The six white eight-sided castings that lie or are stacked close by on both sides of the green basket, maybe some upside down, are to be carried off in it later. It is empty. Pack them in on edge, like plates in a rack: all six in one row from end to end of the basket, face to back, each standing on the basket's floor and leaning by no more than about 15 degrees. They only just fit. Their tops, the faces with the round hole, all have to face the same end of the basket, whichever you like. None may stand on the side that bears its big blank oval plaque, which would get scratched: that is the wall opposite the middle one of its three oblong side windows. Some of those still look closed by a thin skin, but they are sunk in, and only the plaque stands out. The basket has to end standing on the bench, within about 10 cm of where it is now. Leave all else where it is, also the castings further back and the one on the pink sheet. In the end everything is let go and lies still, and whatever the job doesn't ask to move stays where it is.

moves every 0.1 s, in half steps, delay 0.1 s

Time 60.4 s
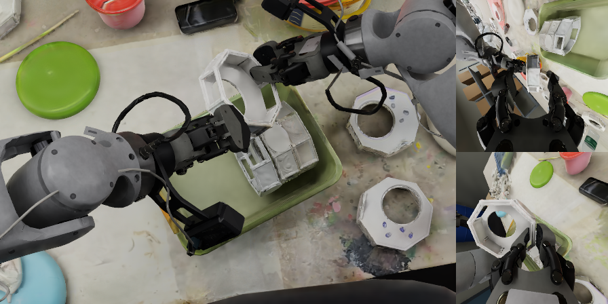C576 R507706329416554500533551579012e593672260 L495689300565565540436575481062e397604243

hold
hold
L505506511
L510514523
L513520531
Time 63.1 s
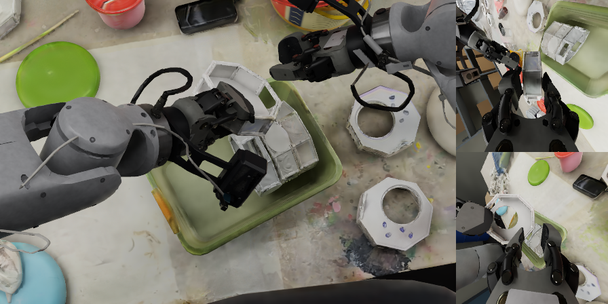C576 R518701327419558503538549578035e602669256 L498694309563566540467570436038e400612250

R550524467502508484500 L500500500430428459490
R552522467501508486500 L500500502430428457490
R551522469501508486500 L500502500430428457490
R552524467501508486500 L500502500430428459490
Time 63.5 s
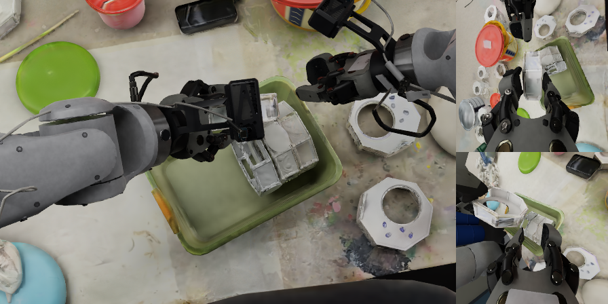C576 R526705321425566508547545576035e610669250 L499694309563567539522533408038e397619249

R550522467501508486500 L500502498430428459490
R552522467502508484500 L502502498430430459490
R552522467501508486500 L501504494458454478490
R550522467501506486500 L501504494486476497490
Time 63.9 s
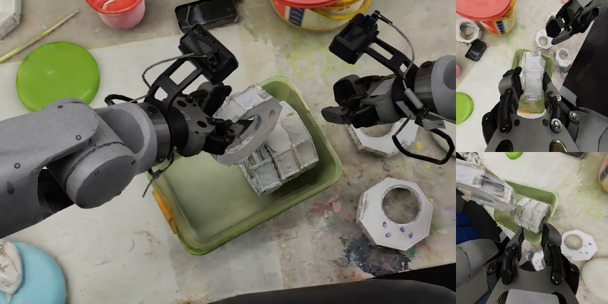C576 R536710315432573513556539573035e618666242 L499694309562568539568479429038e395626247

R552524467502508484500 L501504490493476505490
R550522467501508486500 L501506488493468507490
R550524465499508486500 L508506485491468507490
R552524467499508486500 L508508483491468507490
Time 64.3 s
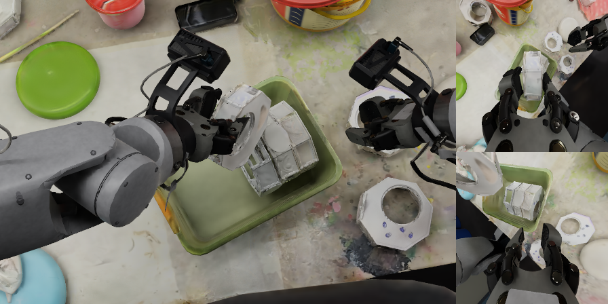C576 R547715308442580518565531570035e626661234 L497695309546574549585478452038e397628249

R550524467501508486500 L506508484493468507490
R552526467502508484500 L506510484491468507490
R550528465500506484500 L506508484491466507490
R548528467499508486500 L508508485491466507490
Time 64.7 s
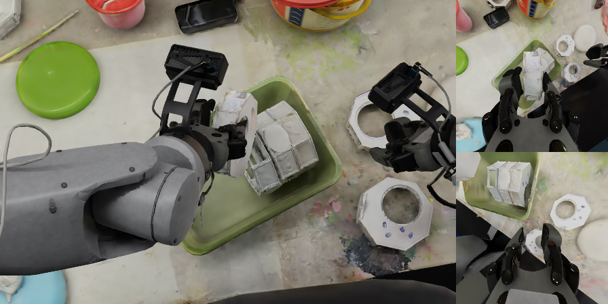C576 R557719302452585522571523566035e631655227 L497697307528579554596481479038e404627254

R548530467499508486500 L503508488493468511490
R548530465500508484500 L492508497494464516490e595400536
R548532465500508484500 L490508497494460516490e594422530
R546532464499506486500 L490506495494458516490e588450525
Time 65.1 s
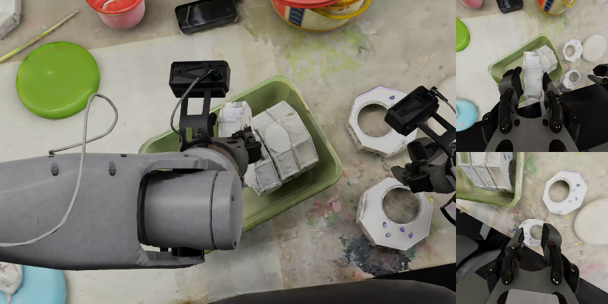C576 R566725296462589526577515561035e635649222 L497699304509584553599487503038e418615261

R546536466499506486500 L493506493493460513490
R543534468499508486500 L499506494493466511490
R526522477499504492500 L502504498497482506490e558460502
R522518480501502494500 L502502500500484504490e561448496
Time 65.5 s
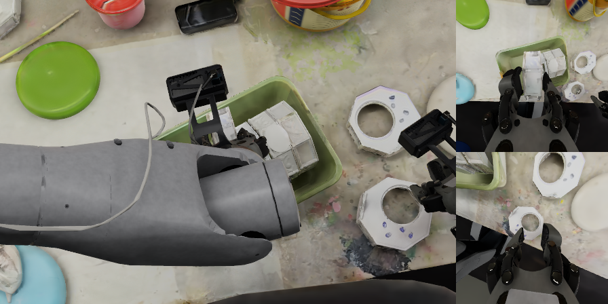C576 R574730290471592527581508558035e636644218 L497701303492587549596494527038e432609264

R524520482501504492500 L490502501497478510490
R524522480499504492500 L496502502497480508490
R516516485499504494500 L500502502500486504490e549468491
R513512487 L498502502500490502490e546462487
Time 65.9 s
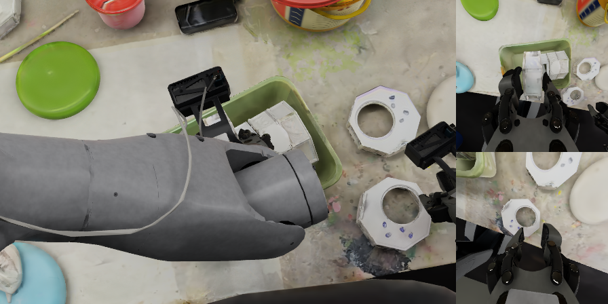C576 R578733288476593529583504556035e637642217 L496702302482587545592499539038e441603264

R509510489500502496500 L496498504500494504490
R511510491 L496500504500494504490
R507508491
R509508491498500496500 L498500502500496502490e529476487
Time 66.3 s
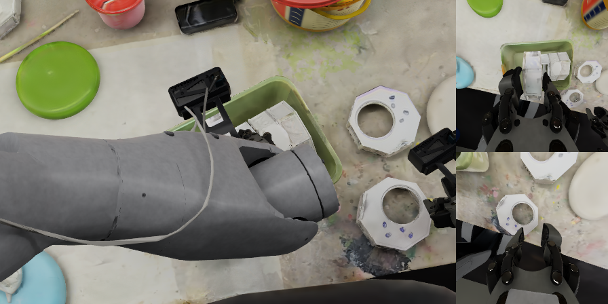C576 R580735286479593530584502554035e637641216 L496702302478587543590501543038e448598262

R509508491 L498500500500494502490e536472484
R507508491500502498500 L496498504502494502490
R505506494 L498500504
R502502496
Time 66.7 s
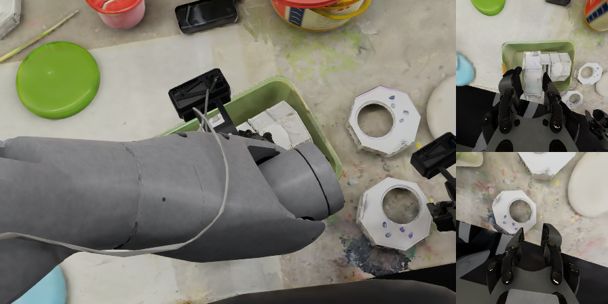C576 R582737285481593530584500554035e637640216 L496702302476588542589502546038e451595260

Le511492495
Le511490495
hold
hold
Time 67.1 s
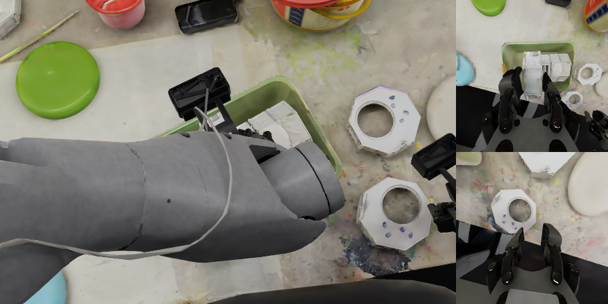C576 R582737285481594530585500553035e637640216 L496702302476587542589502546038e453594260

hold
hold
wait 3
R495514508 L496522500500500498490
R490528515 L494542497502500496490
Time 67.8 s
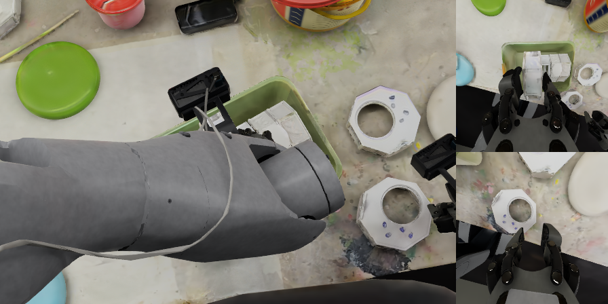C576 R582737285481594530584500554035e637642217 L496703303477587543589501546038e453596260

R483546524498498500500 L489564493503500494490
R479556532 L489572491503500494490
R479548528 L487560491500500496490
R484540517 L491560493502500496490
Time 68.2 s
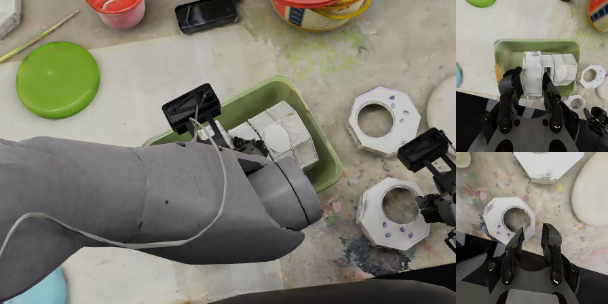C576 R579747291481594529584500554035e634652220 L494715302481587545588496546038e452603263

R491538509 L490568495503500494490
R493530505 L489560491500500496490
R496526502 L493548493
R498528502 L498544498502500498490
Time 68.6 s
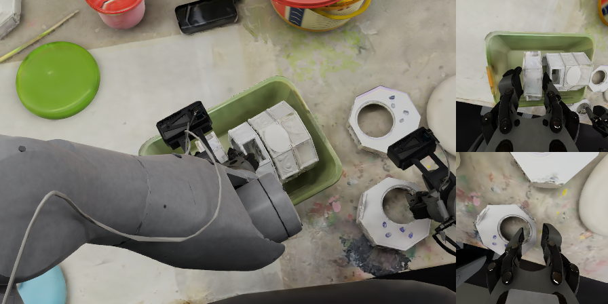C576 R578753292481594529584500554035e632657221 L493727301484587546588492547038e452611266

R498520500 L504534500e495538508
R498508500 L506524503e493530507
L514510505
L514502505
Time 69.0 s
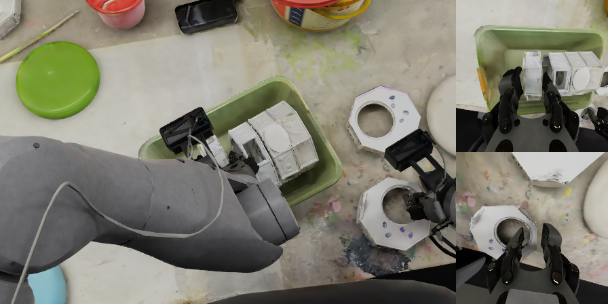C576 R578755292481594529584500554035e631659222 L493732302484587547588491547038e453616267

R500500500500498500465 L512500503500502498514
R500500500500498500465 L504502498498500500506
R502500500500500500478
R502500500500500500484
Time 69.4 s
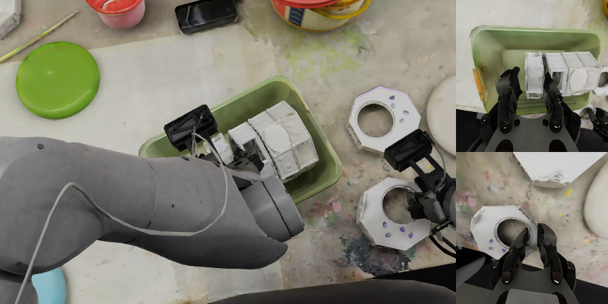C576 R578755292481594529584500555017e631659222 L495731303484587547588491547044e453617267

R500500500500500500484
R500500500500500500484
hold
R500476500 L502486498
R500452502500500502490 L502470500
R489416511501506512490 L499450506505504494519
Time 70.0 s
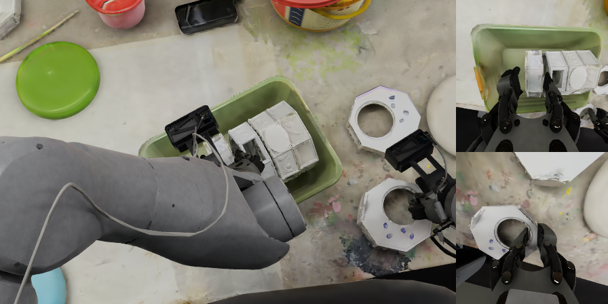C576 R578751292480594528584502555017e633656221 L495729302484587546588491547043e451614267

R480394516500512522490 L499440508507508491519e454460493
R474384523501514526490 L499434510510514485511e439456490
R469384525501514528490 L501432512512518479500
R450396535499516530490 L496432516512518477500
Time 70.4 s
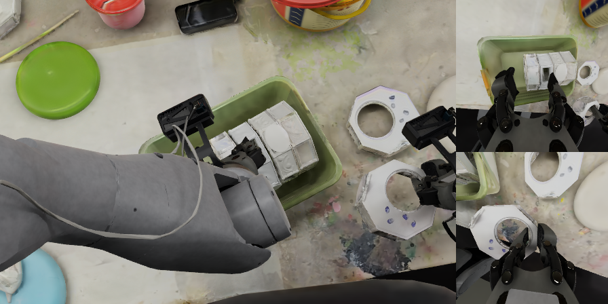C576 R573733294467590529587517547017e635648220 L496718304496585552590481539061e444607265

R433410545499516530490 L494434518512518477500
R425440545501512528490 L490446519512516483500
R432462539502510522490 L490458519509512487500
R434472536498510520490e476562522 L494462519507510487500
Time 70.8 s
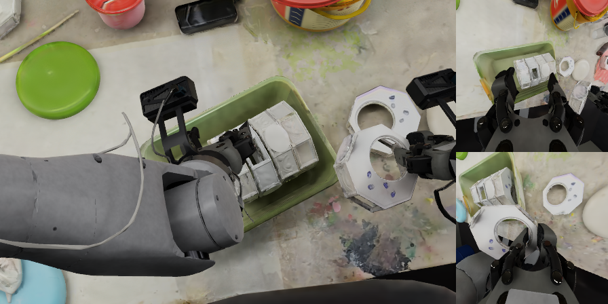C576 R559718303453582533586536536017e634651222 L495705307517579558590464523061e430599260

R451478525498506516490e480548516 L493474513505506490500
R447486525500506516490 L492474515507508491500
R441488530498508518490 L496470520507512489500
R430482537500508520490 L491466525509510487500
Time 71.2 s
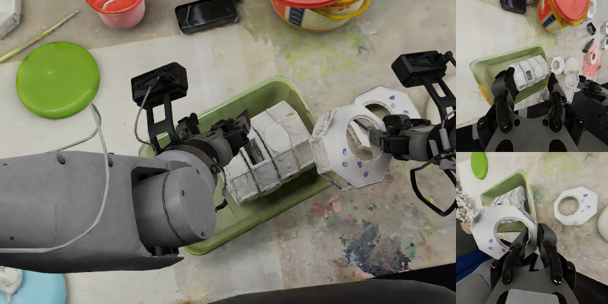C576 R550715308447577535584544531017e630659226 L495700310527576560589456516061e424597258

R449488525501504514490 L492476517507506491500
R447488525499504514490 L492478517505506492500
R440486532498508518490 L496470522507510489500
R428482535500508520490 L491464529509510487500e460502480
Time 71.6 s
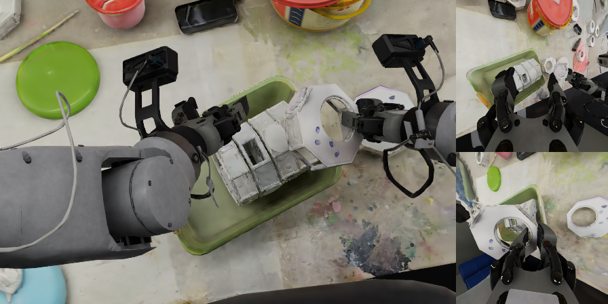C576 R539713314441571537580553526017e624667231 L495695313537570561586449507061e419596255

R449488523499506514490 L490476521505506490500e469504487
R449486523499504514490 L492476521505506490500
R447486529500506516490 L496474522507510489500
R445486527500506516490e458538516 L492474523507508491500
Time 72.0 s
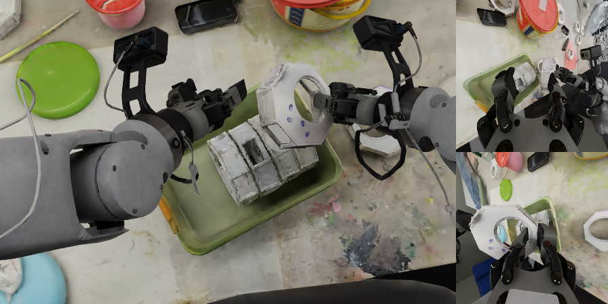C576 R529711320435565540576562522017e618673235 L494689317547564561581442499061e413596252

R456490520499504512490e463532512 L492480517505506492500
R464490514499504510490 L494484516505504494500
R471492511499504508490 L493488513505502494500
R477490512499502508490 L495488510502504496500
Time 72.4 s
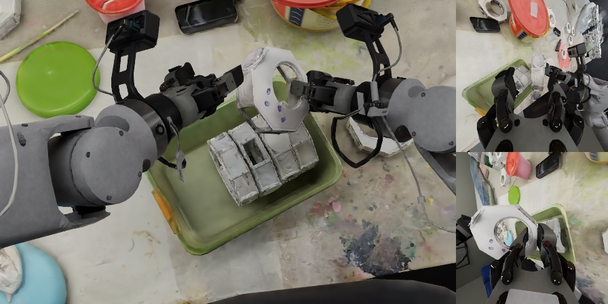C576 R520709324432560542571568518017e611679238 L494684321553558561577437492061e410596250

R481492510499502506490 L495492508502502496500
R483492508 L497490510
R483492506502500504490 L495494508502502498500
R485492507502500504490 L497494506
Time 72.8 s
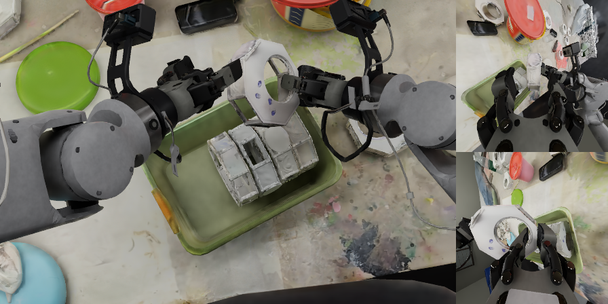C576 R517709326431558543569570517017e608680239 L493683322556557561576436490061e409596249

R487494507500502504490 L495494508500502498500
R485494507 L497492506502502496500
R490494503 L495494508
R494494501 L496500504
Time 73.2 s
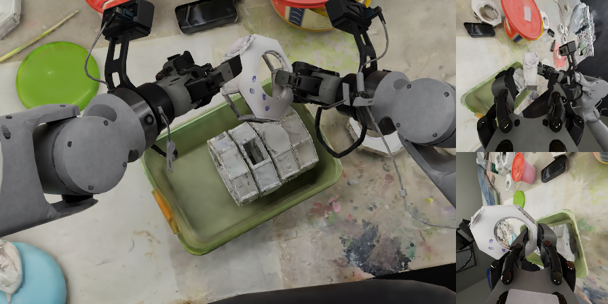C576 R515708327430557543568571516017e607681240 L493682322558555560575435489061e408597249

R498496500
R498496500
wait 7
L508510501
L516518504
L528528501
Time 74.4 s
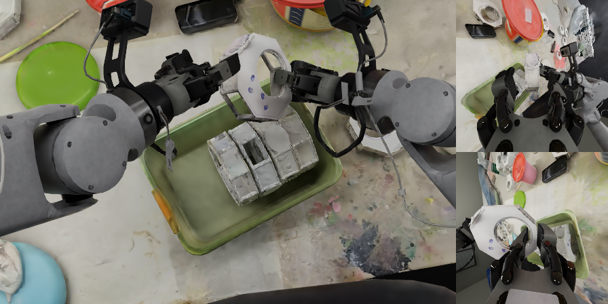C576 R515708327430557543568571516017e607681240 L494684323557555561575435489061e409598251

L532530503
L530530501496502498500
L524524502
L514514501500500500460
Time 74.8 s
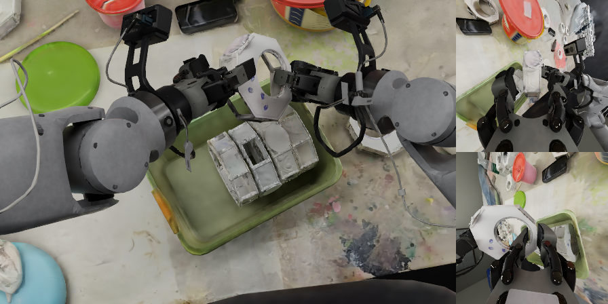C576 R515708327430557543568571516017e607681240 L499689324558555560574434489061e413601255

L508504499500500500460
L504500498500500500460
L504500498500500500463
L504500498500500500463
